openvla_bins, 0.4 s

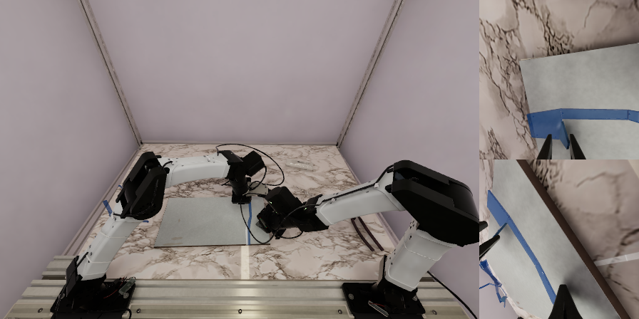R 70 235 696, -53 36 77, 57 82 1, 0. L 23 162 757, 19 61 77, -9 79 -61, 16. Camera 647, 2 -77 -64

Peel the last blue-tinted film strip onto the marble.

128 128 128 128 128 128 0 128 128 128 128 128 128 41
